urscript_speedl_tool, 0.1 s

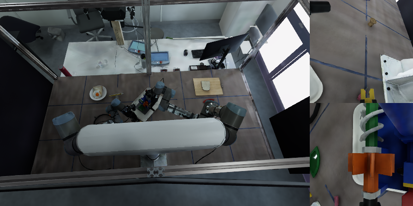R -46 1479 634, -31 89 -35, 54 46 70, 19. L -169 1486 491, 64 69 -35, 11 -53 -84, 12. Camera 1651, 0 91 42, 100 0 0

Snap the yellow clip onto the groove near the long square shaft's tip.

speedl(in_tool([0.000, 0.000, 0.000, 0.00, 0.00, 0.00]), a=5) # right
rq_move(255) # right
speedl(in_tool([0.030, -0.035, -0.037, 0.05, 0.10, -0.41]), a=5) # left
rq_move(255) # left
